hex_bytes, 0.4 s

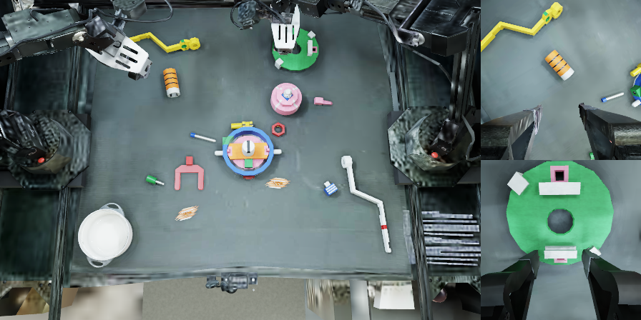R 115 944 548, 0 100 -1, -6 -1 -100, 48. L -228 809 405, 24 96 15, 85 -14 -50, 40. Camera 990, 0 97 24, 100 0 0

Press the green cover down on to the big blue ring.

7F67FD81780080080045C800800800800800800648
